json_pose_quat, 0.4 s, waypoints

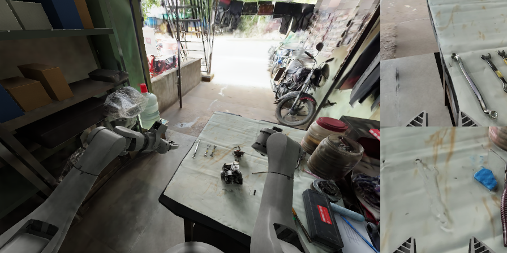R 578 -407 89, 51 -49 -71, -69 -72 1, 53. L 611 102 117, 61 -45 -65, -59 -80 0, 28. Base. Camera 53 26 649, 81 -1 -59, -1 -100 0
{"right": {"position": [0.578, -0.407, 0.089], "rotation": [0.145, 0.858, -0.344, 0.354], "gripper": 0.053}, "left": {"position": [0.611, 0.102, 0.117], "rotation": [0.128, 0.864, -0.286, 0.395], "gripper": 0.028}, "base": [0.000, 0.000, 0.000]}

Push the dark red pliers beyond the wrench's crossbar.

{"right": {"position": [0.554, -0.510, 0.089], "rotation": [0.165, 0.834, -0.399, 0.345], "gripper": 0.065}, "left": {"rotation": [0.128, 0.863, -0.286, 0.396], "gripper": 0.029}, "base": [0.000, 0.000, -0.001]}
